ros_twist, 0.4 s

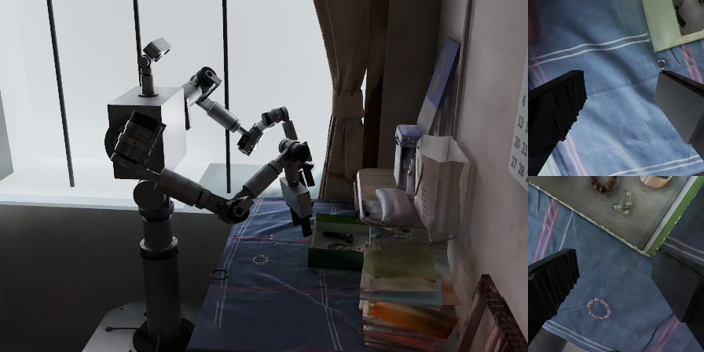R 460 -89 129, 18 15 -97, 45 -89 -5, 68. L 465 250 143, 32 -13 -94, -35 -94 1, 64. Camera 512 -1773 921, -10 93 -34, 99 11 0

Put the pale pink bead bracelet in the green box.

right_twist: {linear: {x: -0.224, y: -0.034, z: -0.112}, angular: {x: -0.29, y: 0.22, z: 0.60}}
right_gripper: {position: 0.068}
left_twist: {linear: {x: 0.000, y: 0.000, z: 0.000}, angular: {x: 0.00, y: 0.00, z: 0.00}}
left_gripper: {position: 0.064}
